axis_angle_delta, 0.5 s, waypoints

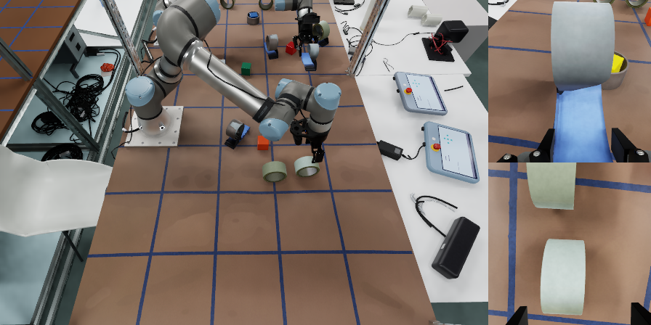R 692 -614 131, 5 -3 -100, -12 99 -4, 88. L 758 25 102, 3 -80 -60, -99 -10 7, 54. Camera 430 -1154 989, -1 50 -86, 100 0 -1

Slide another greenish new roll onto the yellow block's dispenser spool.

right position: -0.7 -1.6 0.6; rotation: 0.38 -0.04 -0.92 5.3; gripper: 8.8
left position: 0.0 0.0 0.0; gripper: 1.3
